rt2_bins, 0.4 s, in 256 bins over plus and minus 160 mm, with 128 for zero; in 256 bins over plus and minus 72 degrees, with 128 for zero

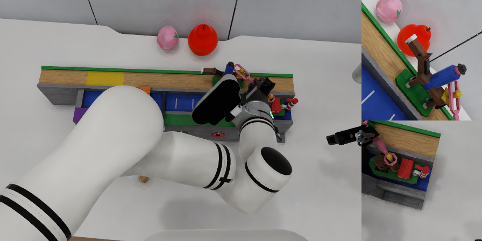R 342 -275 171, 20 7 -98, 33 -94 0, 39. L 458 -104 153, 77 -14 -62, 46 -56 69, 10. Camera 112 40 771, 38 2 -93, 6 -100 0

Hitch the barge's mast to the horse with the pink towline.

0 128 128 128 128 128 128 93 129 128 127 128 128 128 255
